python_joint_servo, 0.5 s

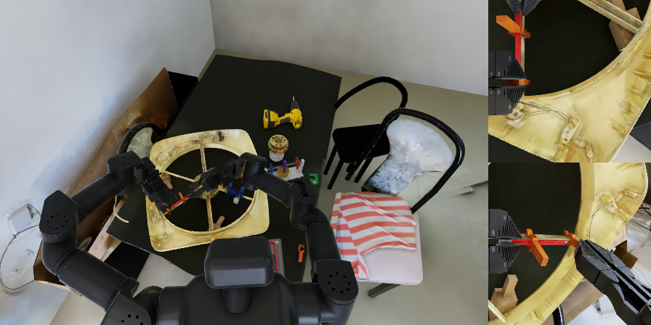R joints -73 -7 87 -51 -18 -19 53, 498 209 92, -9 73 -68, 68 54 49, 6. L joints -124 58 -135 -96 10 -21 -72, 426 303 115, -3 -3 -100, -62 79 0, 8. Camera -105 -22 1185, 57 -1 -82, -4 -100 -2
right.servo_j([-1.278, -0.115, 1.521, -0.882, -0.308, -0.330, 0.927])
right.gripper.move(0.006)
left.servo_j([-2.170, 1.006, -2.365, -1.669, 0.172, -0.365, -1.252])
left.gripper.move(0.008)

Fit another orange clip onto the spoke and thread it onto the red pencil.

right.gripper.move(0.000)
left.servo_j([-2.034, 0.937, -2.299, -1.380, 0.331, -0.597, -1.331])
left.gripper.move(0.000)
